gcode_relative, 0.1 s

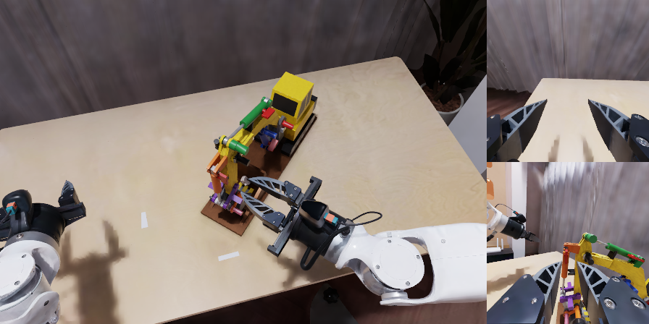R 383 -24 235, 70 71 1, 70 -70 13, 25. L 483 339 200, 90 8 -43, 9 -100 0, 68. Camera 84 62 819, 52 -12 -84, -23 -97 0

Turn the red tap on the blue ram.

T1 G91 G1 X-0.4 Y-0.4 Z0.4 A0.0 B0.0 C0.0 S26.2
T2 G91 G1 X0.0 Y0.0 Z0.0 A0.0 B0.0 C0.0 S69.0
